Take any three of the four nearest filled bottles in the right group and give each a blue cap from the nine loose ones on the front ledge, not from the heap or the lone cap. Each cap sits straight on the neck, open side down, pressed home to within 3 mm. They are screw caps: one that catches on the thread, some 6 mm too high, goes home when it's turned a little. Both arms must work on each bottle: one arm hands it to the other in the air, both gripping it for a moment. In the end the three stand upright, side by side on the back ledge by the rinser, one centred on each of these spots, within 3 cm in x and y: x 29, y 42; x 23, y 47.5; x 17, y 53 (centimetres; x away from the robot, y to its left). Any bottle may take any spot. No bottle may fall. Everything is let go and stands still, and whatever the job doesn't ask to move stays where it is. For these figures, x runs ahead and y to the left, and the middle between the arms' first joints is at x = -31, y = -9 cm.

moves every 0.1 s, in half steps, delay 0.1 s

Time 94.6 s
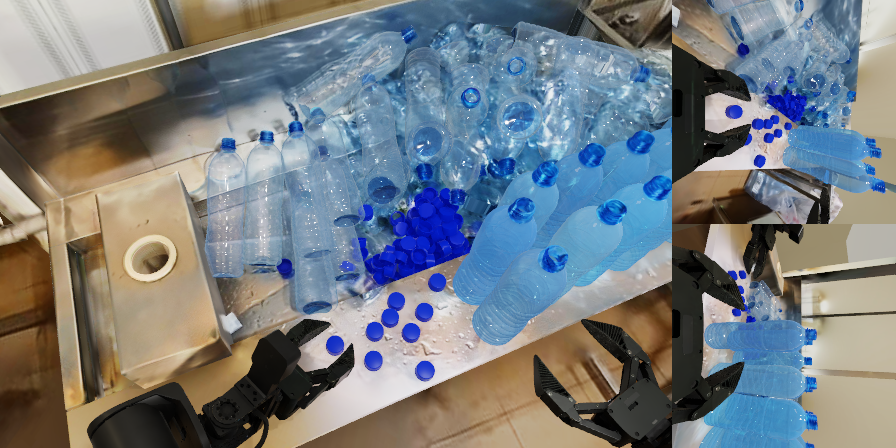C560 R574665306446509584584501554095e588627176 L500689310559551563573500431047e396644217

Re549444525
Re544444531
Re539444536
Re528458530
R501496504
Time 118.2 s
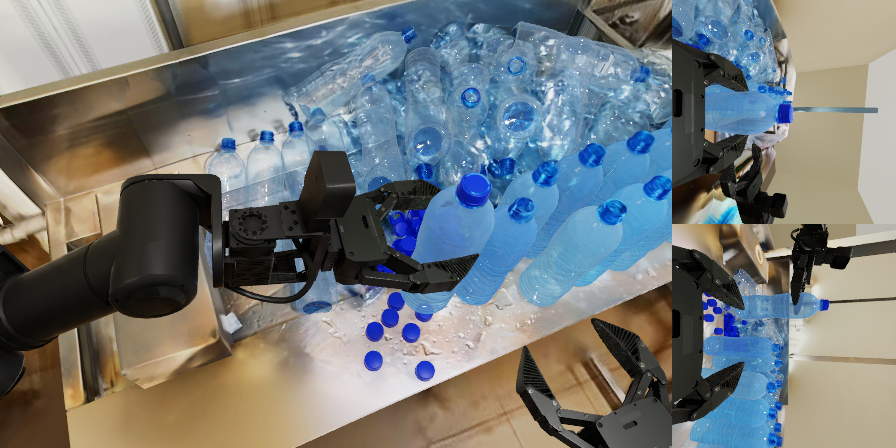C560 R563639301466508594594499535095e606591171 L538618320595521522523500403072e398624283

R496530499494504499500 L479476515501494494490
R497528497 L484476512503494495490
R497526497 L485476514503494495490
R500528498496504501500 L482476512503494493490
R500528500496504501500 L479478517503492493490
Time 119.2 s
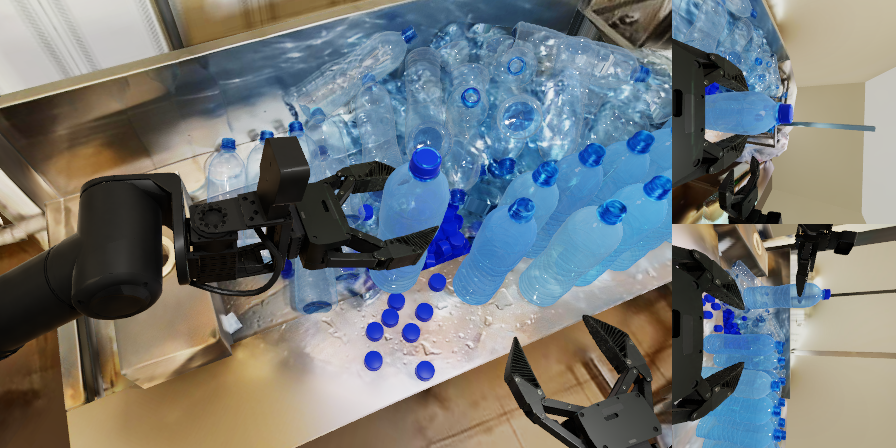C560 R562642304471509595596499529095e605595173 L527618329592521534535500406072e390623279

R497526497496502501500 L484476512503494495490
R498528499496504501500 L481476515503494493490
R498530499494504501500 L479476517503492495490
R498530499494504499500 L479478517501492496490e493504489
R500530498494504499500 L479478517501494496490e493506487
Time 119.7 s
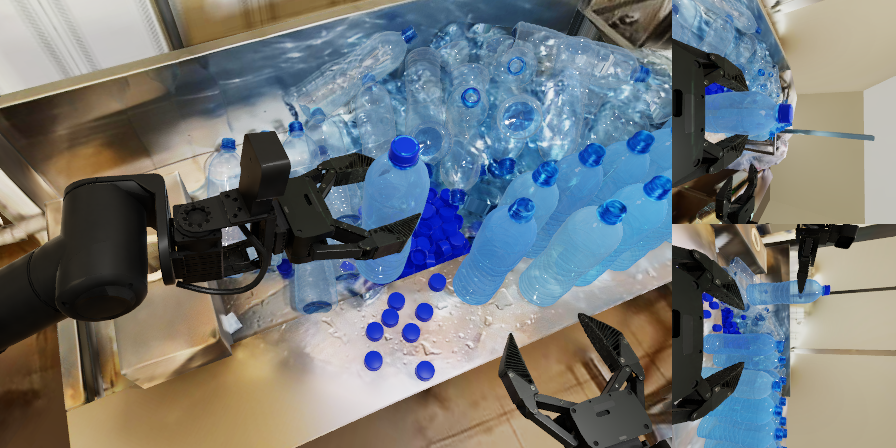C560 R562643305474508596596500526095e605597174 L521618333589520540541500409072e386622277

R498528499494504499500 L479478517503494495490
R498530499494504499500 L479478517503494495490
R496526499 L483478514503494495490
R496528499496504501500 L483478514503492495490
R500528498496504499500 L481478515503492495490
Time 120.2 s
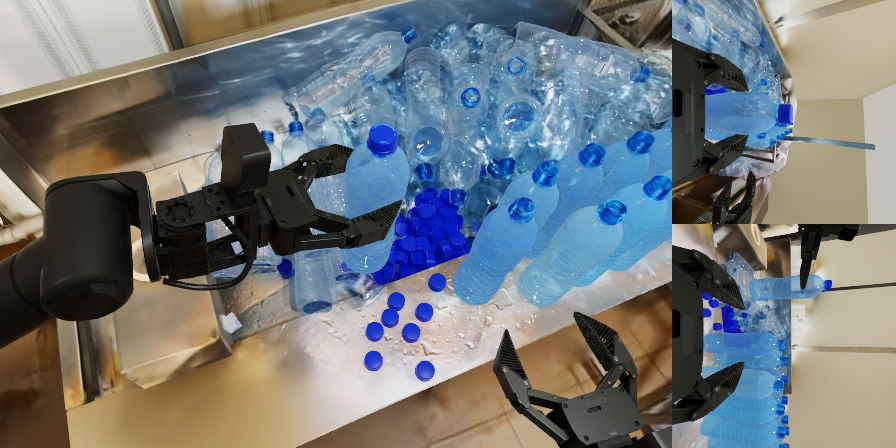C560 R562644306477508597597500523095e604599175 L516618337587521545546500411072e384622274

R495530497494504501500 L479476517503494495490
R500530498494504499500 L480476519503494495490
R496530499494504499500 L478478520503492495490
R498530499494504499500 L476480520501492496490
R496528499 L478480520503492495490
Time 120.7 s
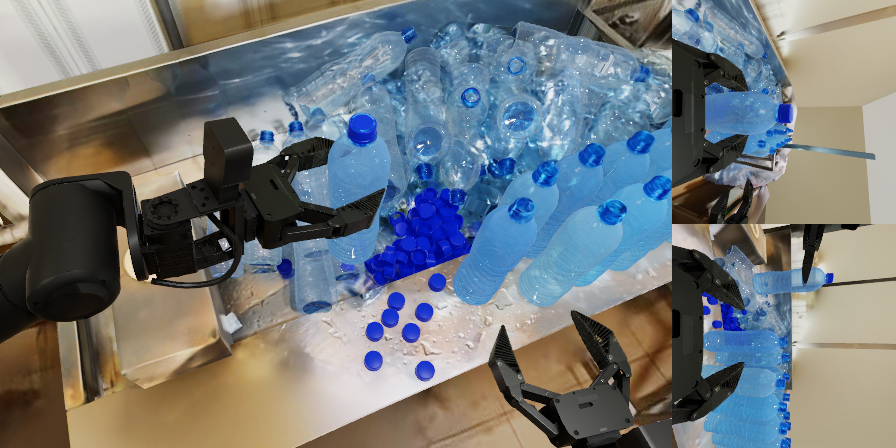C560 R562646308480508598598500520095e604602176 L510618341584521551552500415072e381621272

R498526499496502499500 L484478518503492495490
R500526498496504499500 L481478517503492495490
R498528499496504501500 L479478517503494495490
R496530499494504501500 L478478520503492495490
R498532499494504499500 L478478522503492495490e498506490
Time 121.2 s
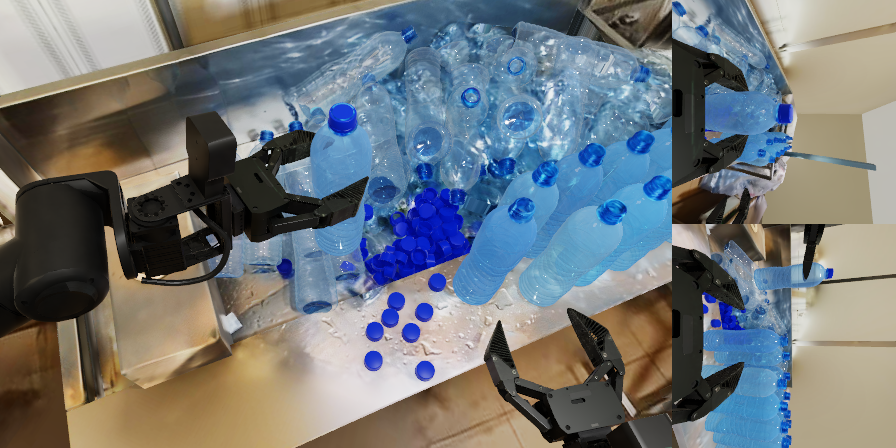C560 R562647309483508598599500517095e603604177 L505617346580520556557500418072e379620270

R495528497494504499500 L476480522503492497490
R496528499494504499500 L476480522503492495490
R496528499 L476482520501492496490
R495526497 L481480517503494495490
R498526499496504499500 L482478519503494497490
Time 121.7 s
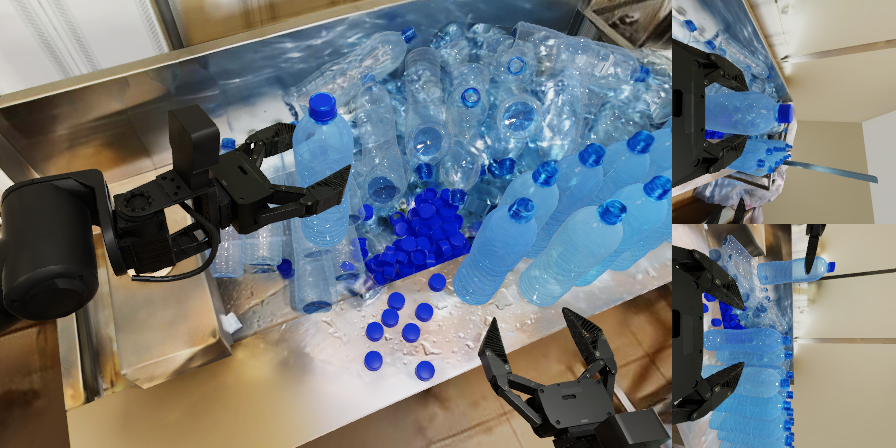C560 R561649311486509599599500514095e603606178 L499618350577520561562499422072e377620268

R498528499496504499500 L478480522503492497490
R496530499496504501500 L474480522503490497490
R498530499494504499500 L476480522503492495490
R495530497494502499500 L476478522503492495490
R496526499496502499500 L476478522503492497490
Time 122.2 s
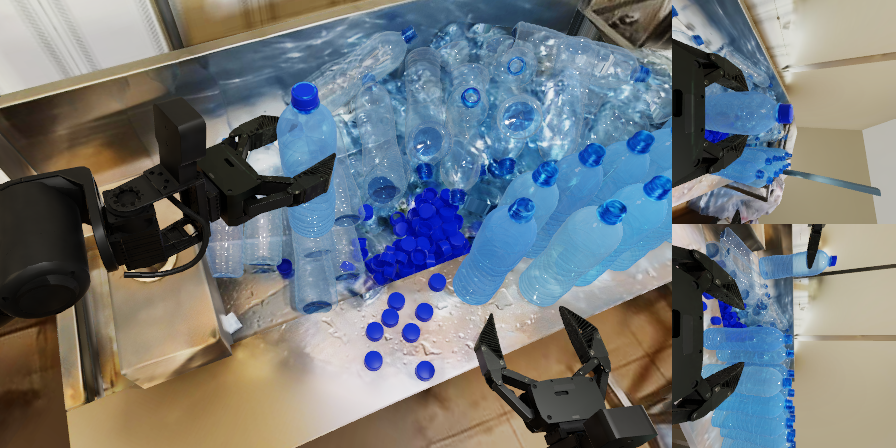C560 R561650312489508599599500511095e602608179 L493618355572520566567499426072e376619267

R496526499496504499500 L476478522503492497490
R495526497494504501500 L480480519503494495490e503508493
R495528497 L480480519503492495490e502510491
R496528499496502499500 L478480520503492495490
R498530499496504499500 L476480520503492497490
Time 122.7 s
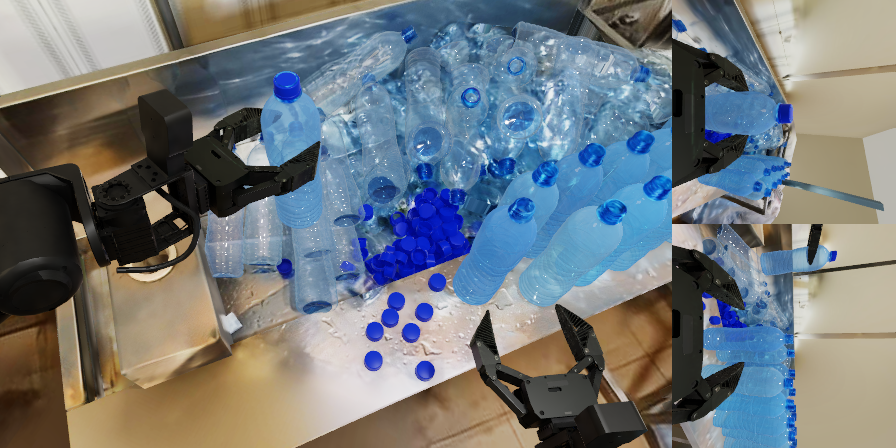C560 R561651313492508599600500508095e601611181 L488617359568520570572499431072e375619265

R496530499494504499500 L476480520503492497490
R495530497494504499500 L476478522503492497490
R496528499496504499500 L476480522503492497490
R496528499 L474480522503492497490
R495530497494502499500 L480480519503492495490
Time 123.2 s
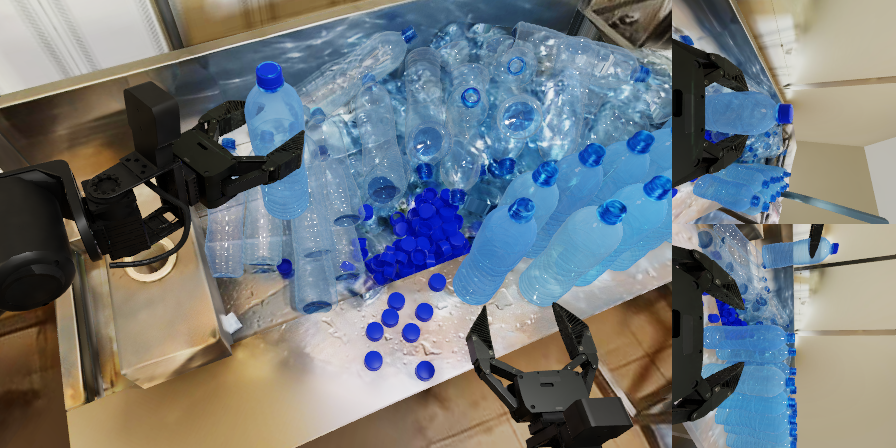C560 R561653315495508600600500505095e600613182 L482618364563520575576500435072e375619264

R497530497494504499500 L480478519505492495490e503508495
R495528497494504499500 L480478519505492495490
R493528497 L476478522503492497490
R494528499496502501500 L474478522503492497490
R496528499496504499500 L474478522503492497490
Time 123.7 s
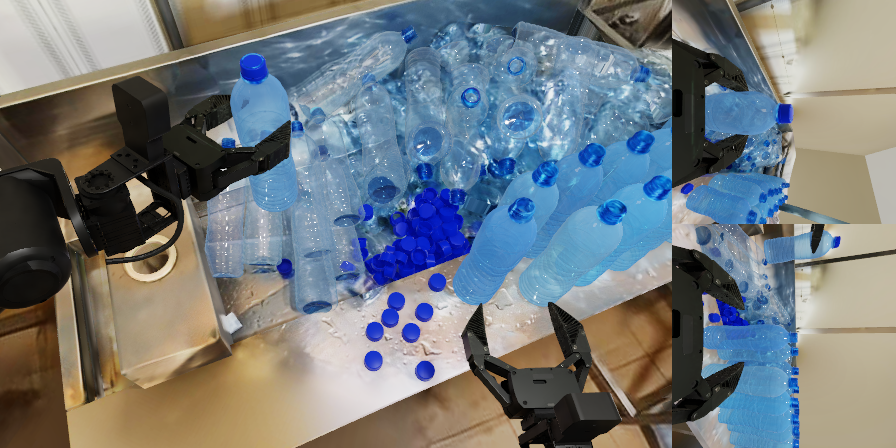C560 R561654316498508600600500502095e599615183 L476618368559520579580500440072e375620264

R496528499496504499500 L474478522503492497490
R493528497494502499500 L474478522503492497490
R495528497494502499500 L478480520503492497490
R495528497496502499500 L478480520503492497490e505510497
R496528499496504499500 L478480520503494497490
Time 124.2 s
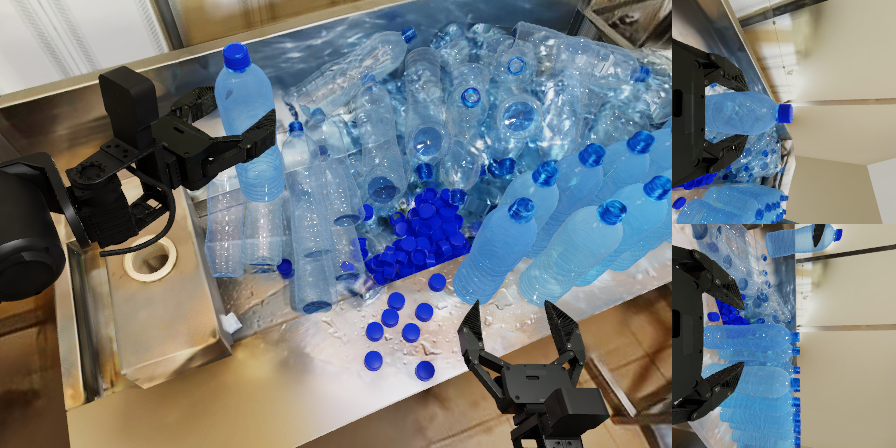C560 R560656318501508600600500499095e597617185 L471618372553521582584500446072e374620263

R496528499494504501500 L476476522505494495490
R493528497494502501500 L474474522505492497490
R498528499496504499500 L474478522503492497490
R498528499496504499500 L476478522503492497490
R493530497494502499500 L474474522505492497490
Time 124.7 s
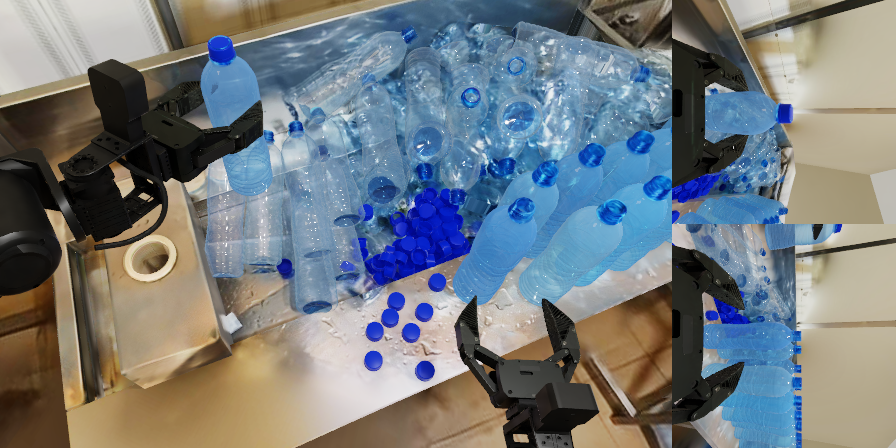C560 R560657319505508600600501495095e596620186 L465618377548521585587500450072e375621263

R495530497494502499500 L480474519505494497490
R495528497496504499500 L478476522505494495490
R496526499496504499500 L478476522505494495490
R493528497494502499500 L474474522505494497490
R496528499494502499500 L474472522505494497490
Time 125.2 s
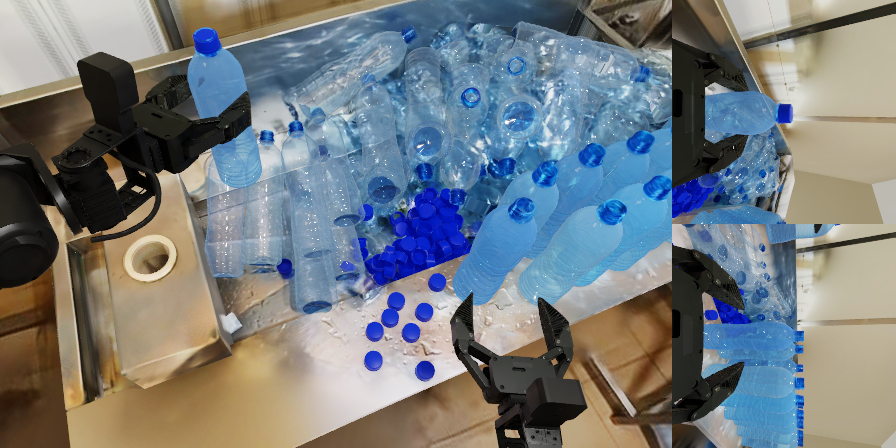C560 R560659321508508599600501492095e594622188 L459618381544521587589500455072e375621263

R496528499496504499500 L475472524505494497490
R496528499496504499500 L475472524505494497490
R494528499 L475470524505494497490
R495528497494502499500 L480470519505494497490
R495526497496504499500 L480470519505496497490e507506503
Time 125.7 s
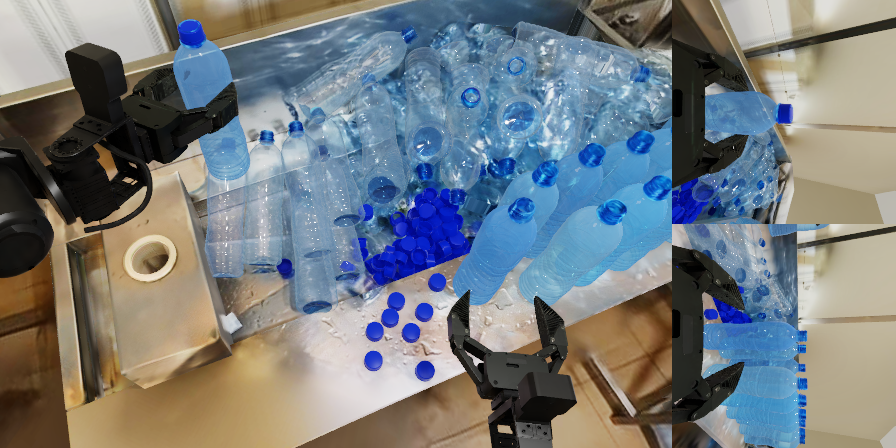C560 R560660322510508599599501490095e593624189 L454619386540521589591499459072e375621263

R494524499 L476470522505496497490
R494526499496502499500 L473472525505494497490
R496528499494504499500 L475472524505496497490
R494528499494504499500 L476472522505496497490
R494524499 L474470522507496496490
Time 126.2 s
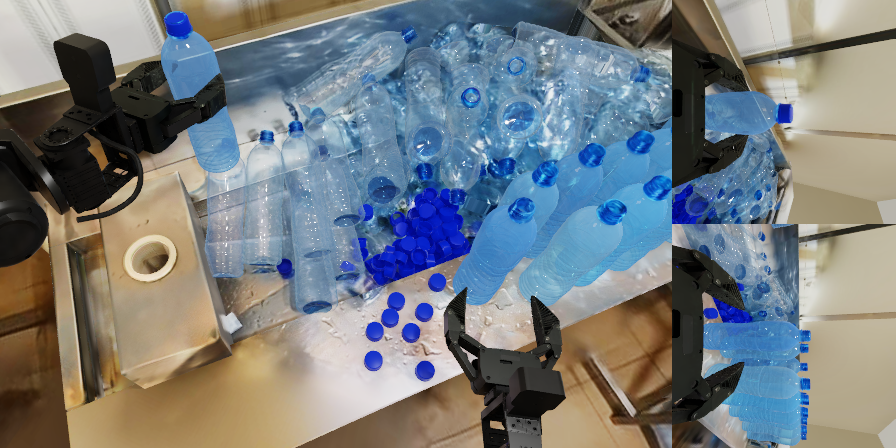C560 R560662323514509599599501486095e591626191 L448619390537521590593499462072e376621264

R496524499496502499500 L475468524507496496490
R498524499 L478472522506496499490
R495522497 L478472520506496499490
R497520495 L478472520505498497490
R497518495 L476472522505496497490
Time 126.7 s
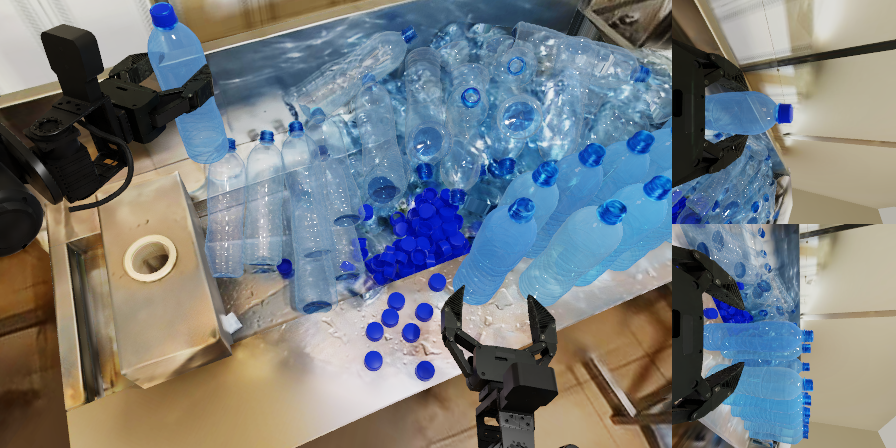C560 R559663324515509598599501485095e590627192 L443619394535521591594500465072e376620265

R496518493 L473468525506496499490
R496518493 L475468524506496499490
R497516495 L477470524505498497490
R497516495 L479472523507498496490
R497514495 L480472519506498499490e506504507
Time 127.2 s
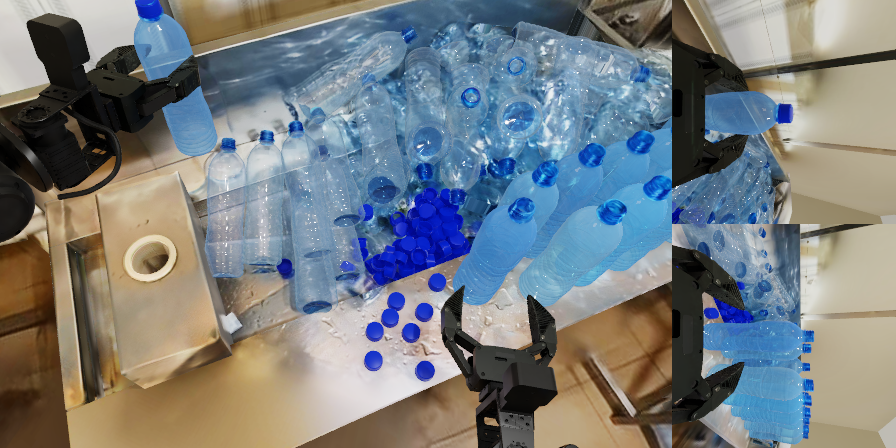C560 R559664324515509598599501485095e590627192 L437618399532521592594499467072e375619266

R495514495 L483480516
R495514495 L484484518505498495490
R495514495 L478488522507496496490
R496514493 L482492519505498497490
R496514493 L486494518
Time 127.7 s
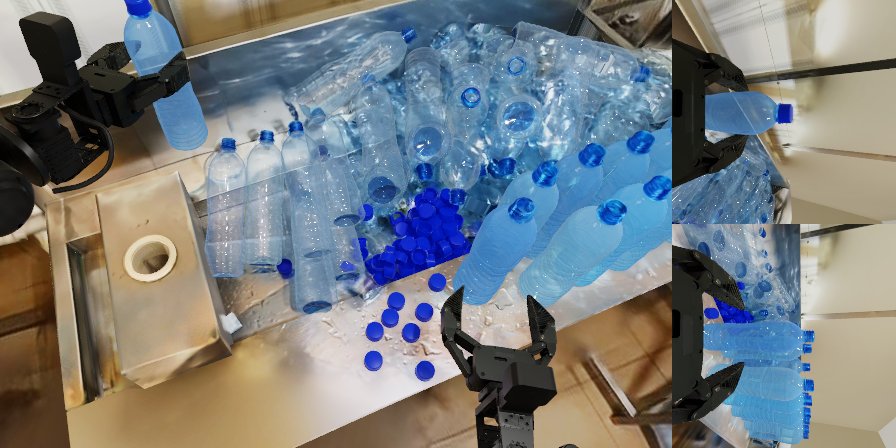C560 R559664324515509598599500485095e590627192 L431621403531520593595500469072e377620267

R499510494 L484492518505498497490
R499510496 L484492518505496497490
R499510496 L491486512505498497490
R499508496 L499490506505500497490
R499508496 L501496506505500497490
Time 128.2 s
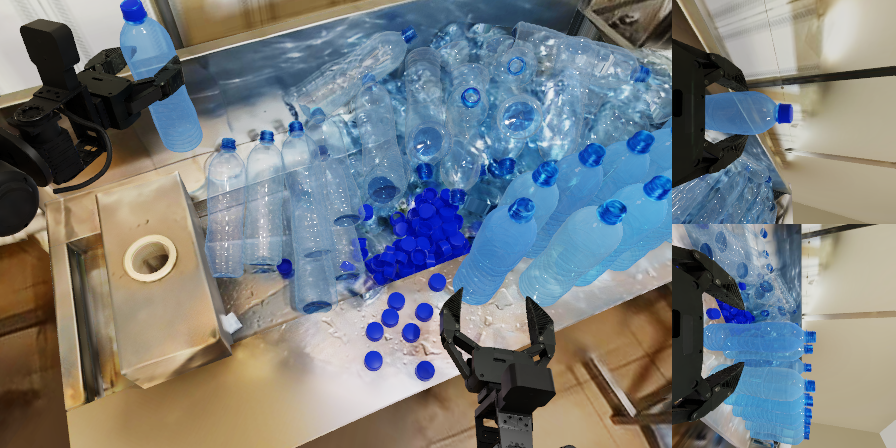C560 R559664324515510598599500485095e590627192 L428625406529520593596500470072e377621267

R499508496 L501510504
R500506498 L501512504
R500506498 L501510504
R500504498 L501508504
R500504498 L502510501
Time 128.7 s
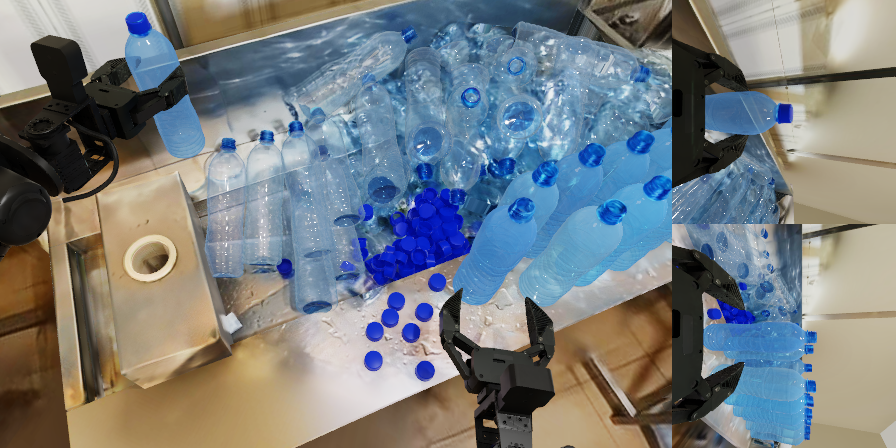C560 R559665324515510598599500485095e590627192 L427631407529520594596500471072e379623266

R500504498 L502504501
R500504498 L503506503
R500504498 L503506503
L503510503
L503510503
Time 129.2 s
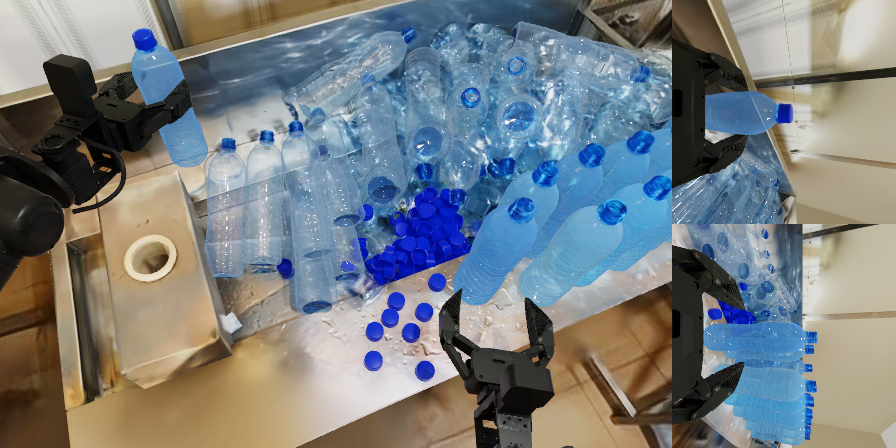C560 R559665324515510598599500485095e590628192 L427638407529520594596500471072e380626265

L503510503
L502510501
L502508501e515518494
L503504503e516516496
L501500504
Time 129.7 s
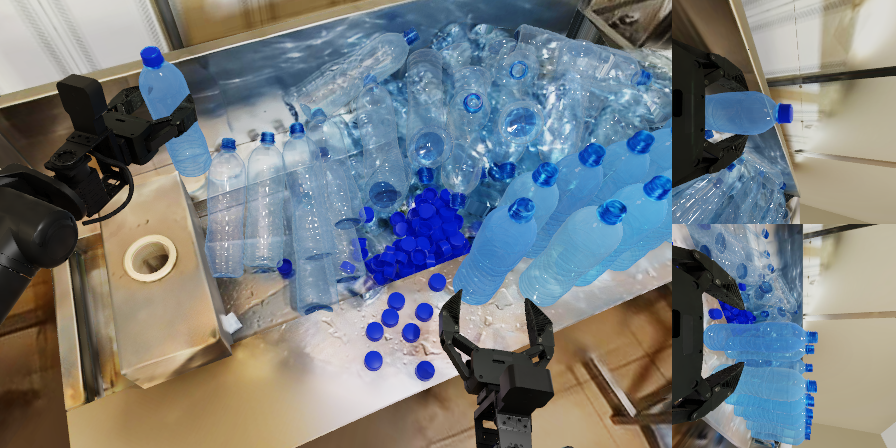C560 R559665324515510598599500485095e590628192 L427646406529521593595500470072e382629263

L499494506506500499490
L505494505505500497490
L505496505
L505490505505500497490
L503488505506500499490
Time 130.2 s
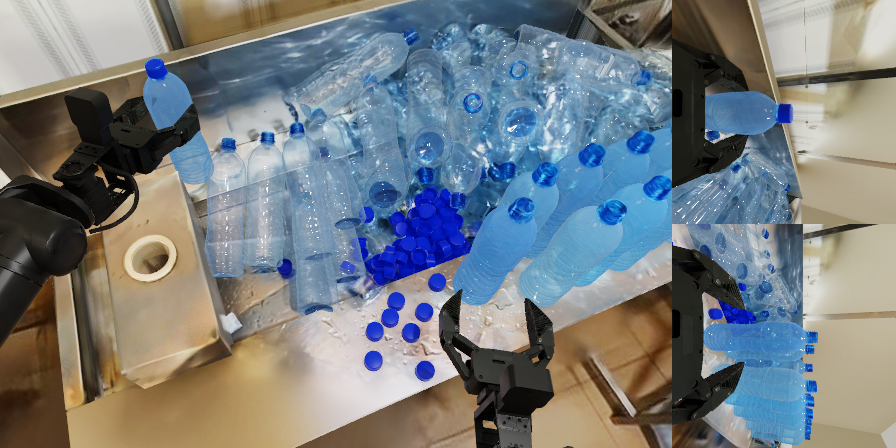C560 R559665324515510598599500485095e590628192 L427651406529521594596500471072e384631263

L505486505505500497490
L505486505505502497490
L506484507505502497490
L502484508505500497490
L504482507505500497490
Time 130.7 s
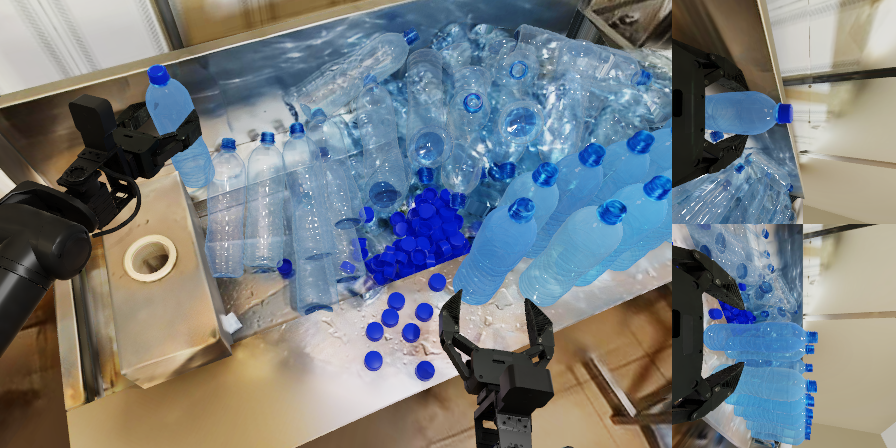C560 R559665324515510598599500485095e590628192 L427654406529521593596500470072e385632262

L505486505
L505490505
L505492503
L505496503
L507500503
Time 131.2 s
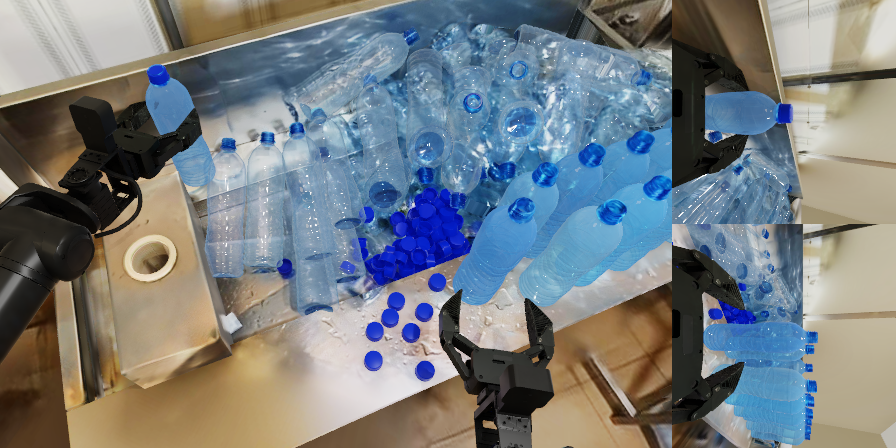C560 R559665324515510598599500485095e590628192 L427654407529519594596500471072e386632263

L506504501
L506508501
L506506499500500498523
L506506499500500498523
L504506499500500498521
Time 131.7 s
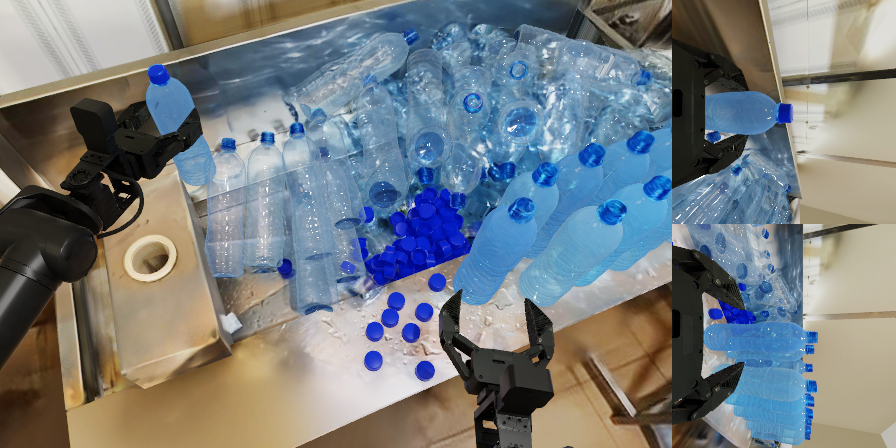C560 R559665324515510598599500485095e590628192 L427654407529517594596500471078e386633263

L504506499498500500511
L506504499
L506502499
L504500499
L504500499
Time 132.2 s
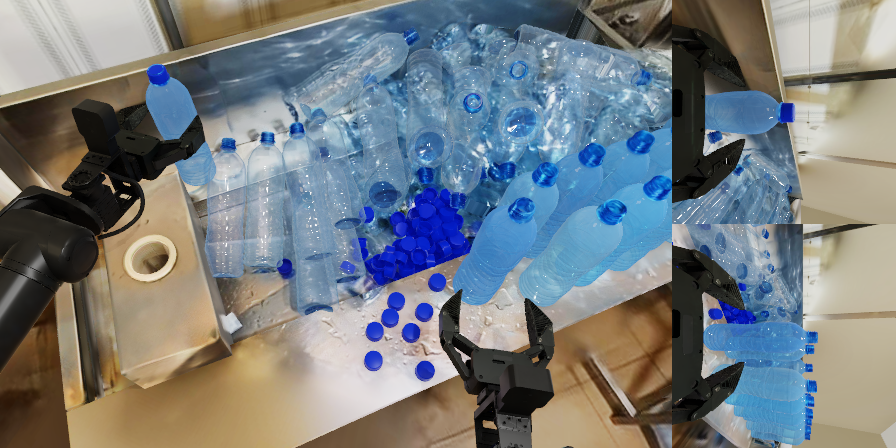C560 R559665324515511598599500485095e590628192 L427655407529518594596500471095e386633262

L504500499
L504500499
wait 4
R502500508 L497498488
R504500516 L495494479
R505498523 L489496472
R506494525 L487496470
R506494525 L487498470
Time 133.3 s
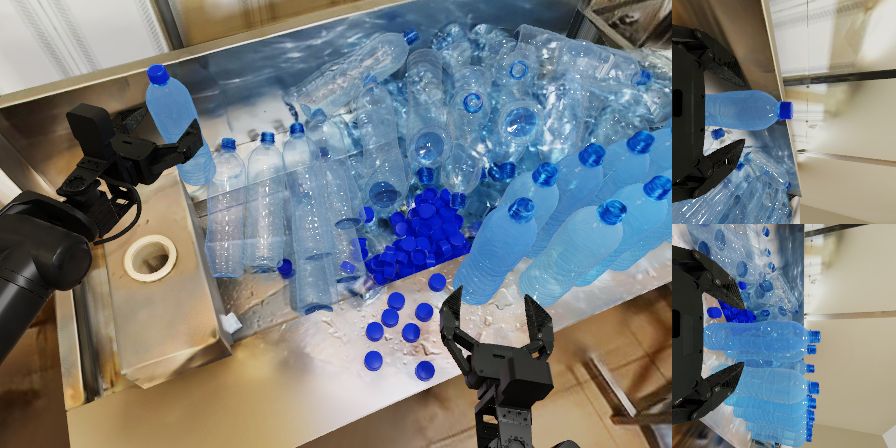C560 R560666326515511598599500485095e589628194 L427653403529518594596499471095e384632259

R504492526 L487498470
R504492526 L487498470
R505494523 L487498472
R505494523 L491498471
R504494526 L495498468
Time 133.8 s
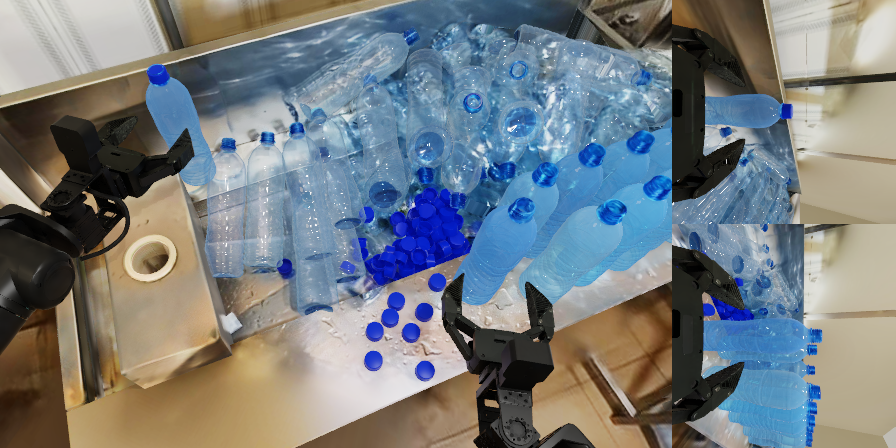C560 R561666331515511598599500485095e588629197 L424652396529518594596499471095e379631253

R502492526 L497498468500502500500
R504494526 L497500470
R504494526 L497498470
R504494526 L497496470498502500500
R502492526 L497498468
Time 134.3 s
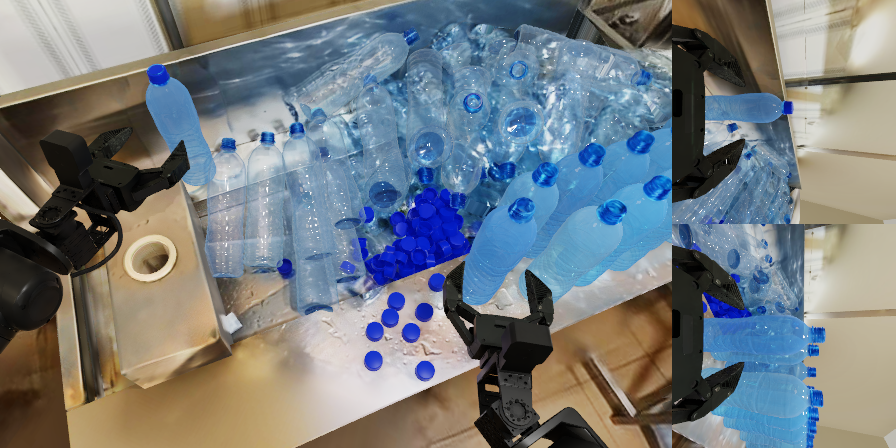C560 R562666336515511598599500485095e587630200 L424651389530518594595499469095e376630247

R504494524 L498498472e498504472
R502494518 L506502474498502500500e502506475
R501494512 L515504476
R500494508 L517502477498504500500
R500494508 L517506476
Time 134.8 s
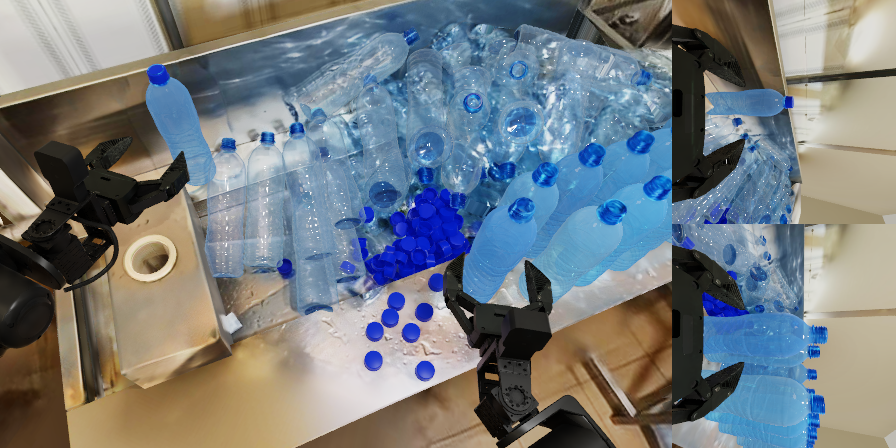C560 R563666340515511598599500485095e586630203 L427650383532519593595499467095e375630242

R500494508 L517504476498504500500
R500494510 L517504476
R500494510 L517504477496504501500
R500494510 L517506477
R499494506502502500460 L516502480499504502460
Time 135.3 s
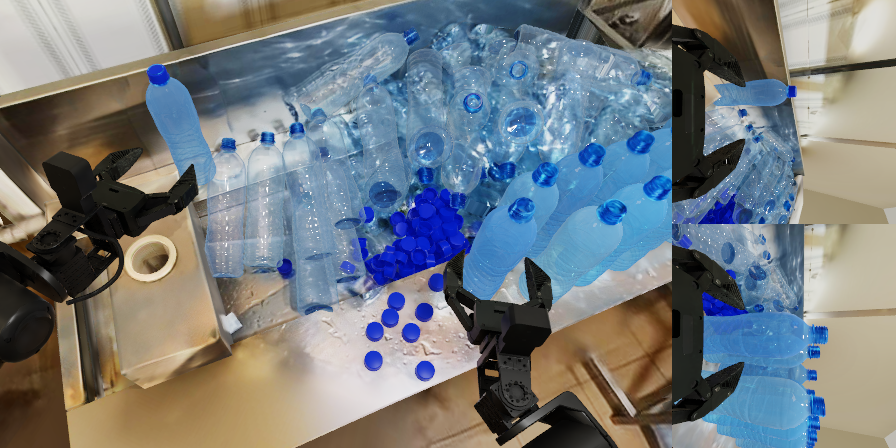C560 R563666341515511598599500485095e585630204 L432651377535521591593499464095e374629239

R501496504502502500460 L518504479499504502460
R499496502500500502460 L520506479498504500460
R499496502500500502460 L522504478498504500473
R500496502500500500460 L522508478496504501488
R500498502500500500460 L522508478496504501495
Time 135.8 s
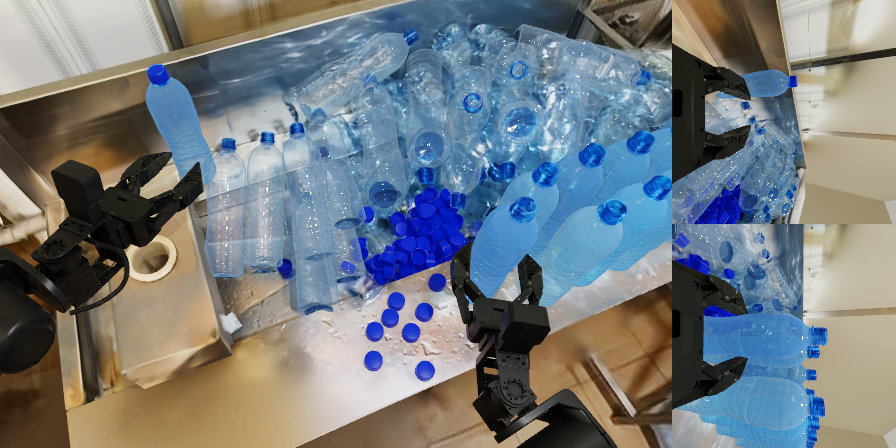C560 R563666342516511598599500484072e585631204 L437651372538523590592499461050e373629237

R500498502500500500460 L522506478e504506489
L522506478499504502500e506506488
R500492502 L521506477
R500486500 L521506477496504501500
R500480500 L521508477496504501500
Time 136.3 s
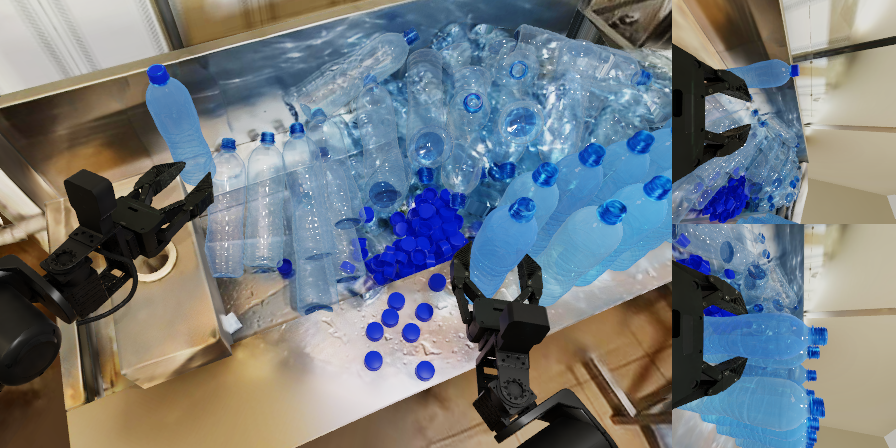C560 R563666342516511598599500484072e585630204 L442652367541525588591500458047e374629235

R500474502 L522504480498504500500
R501470504 L522506478498504500500
R499464504506500501490 L522506478497504503500
R499458506506500501490 L522506478
R498456509506498501490 L522504478498504500500
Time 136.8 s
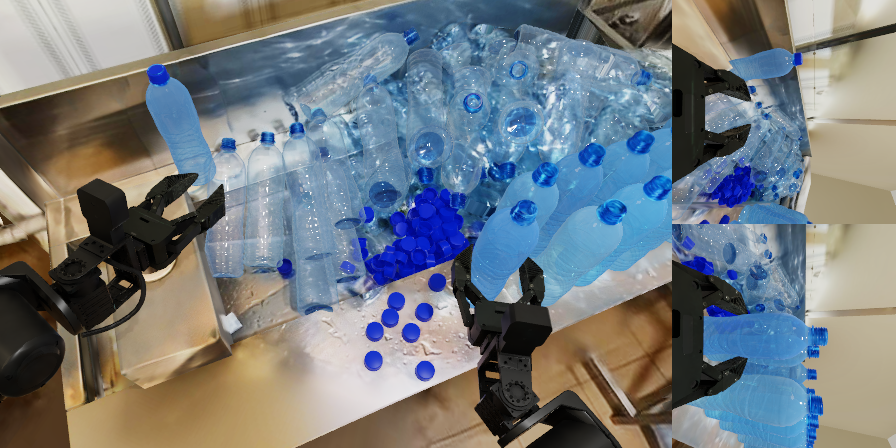C560 R563665340516514598599499484072e587629203 L448653362543527586590500455047e373629234

R498454509508498500490 L522508478496506501500
R497454507508498500490 L522508478496504501500
R497454507508496500490 L524504478498504500500e504506493
R497454507507496503490 L523506476498504500500
R497454507507496503490 L524506478498504500500
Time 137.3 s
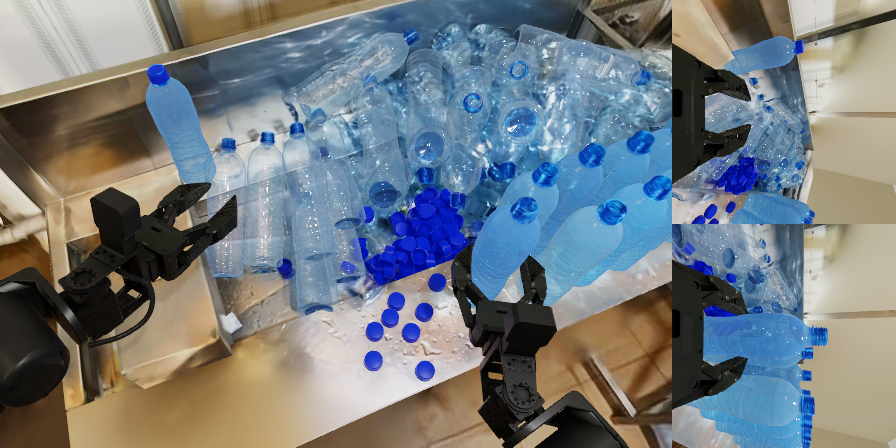C560 R562662339514514598599499486072e588628202 L454654357546529584588500452047e373629233

R496452507508496500490 L522506478499504502500
R497452507508496500490 L522506478497504503500
R497454507508496500490 L522506478
R495456505508494500490 L522502478498504500500
R493458506506492501490 L522504478498506500500
